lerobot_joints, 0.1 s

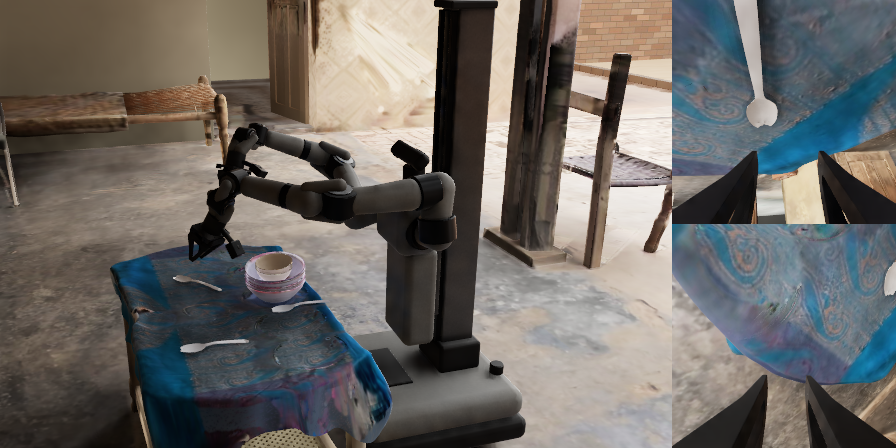R joints 20 106 61 -95 39 -43 -97, 474 -361 172, 27 27 -93, 66 64 38, 24. L joints -88 -1 -57 -54 -101 -66 -5, 607 -103 97, 44 -23 -87, 67 73 15, 38. Torso joints 87. Base. Camera 788 1733 846, -28 -90 -34, -95 30 0
{"right_j1.pos": 20.4, "right_j2.pos": 105.7, "right_j3.pos": 61.2, "right_j4.pos": -95.2, "right_j5.pos": 39.2, "right_j6.pos": -42.7, "right_j7.pos": -96.9, "right_grip.pos": 26, "left_j1.pos": -88.2, "left_j2.pos": -1.5, "left_j3.pos": -57.5, "left_j4.pos": -53.6, "left_j5.pos": -101.5, "left_j6.pos": -66.2, "left_j7.pos": -4.7, "left_grip.pos": 42, "t1.pos": 87.5, "forward.pos": 0.0, "left.pos": 0.0, "turn_left.pos": 0.0}

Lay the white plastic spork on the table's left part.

{"right_j1.pos": 20.4, "right_j2.pos": 105.7, "right_j3.pos": 61.2, "right_j4.pos": -95.2, "right_j5.pos": 39.2, "right_j6.pos": -42.7, "right_j7.pos": -96.9, "right_grip.pos": 27, "left_j1.pos": -87.4, "left_j2.pos": -4.2, "left_j3.pos": -57.3, "left_j4.pos": -51.3, "left_j5.pos": -105.3, "left_j6.pos": -65.5, "left_j7.pos": -2.7, "left_grip.pos": 43, "t1.pos": 87.5, "forward.pos": 0.0, "left.pos": 0.0, "turn_left.pos": 0.0}
